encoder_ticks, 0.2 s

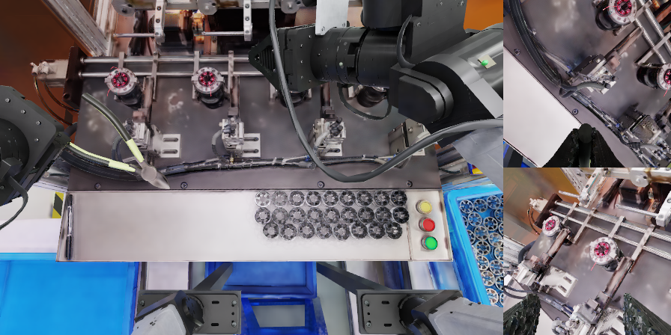R joints 28 98 95 -36 -24 17, 394 65 290, 44 69 -58, 50 -72 -47, 56. L joints 26 82 101 -87 7 -26, 266 332 303, 40 5 -92, 71 -65 27, 9. Camera 151 86 636, 23 1 -97, 0 -100 -2
2366,3162,3128,1640,1778,2245,56,2345,2977,3200,1064,2132,1753,9

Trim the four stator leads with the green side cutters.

2379,3197,3144,1700,1738,2260,56,2323,3048,3266,1163,2140,1800,0
